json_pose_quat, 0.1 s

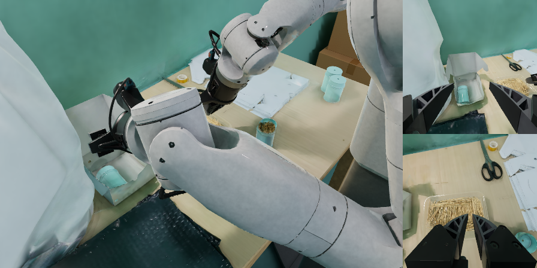R 380 46 93, 43 -7 -90, -21 -98 -3, 10. L 365 313 222, 80 -21 -57, -26 -97 0, 80. Camera -36 539 616, 49 -54 -68, -74 -68 0
{"right": {"position": [0.380, 0.046, 0.093], "rotation": [0.011, 0.970, -0.105, 0.221], "gripper": 0.010}, "left": {"position": [0.365, 0.313, 0.222], "rotation": [0.060, 0.878, -0.114, 0.462], "gripper": 0.080}}

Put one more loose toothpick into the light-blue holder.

{"right": {"position": [0.382, 0.045, 0.083], "rotation": [0.052, 0.962, -0.036, 0.264], "gripper": 0.008}}
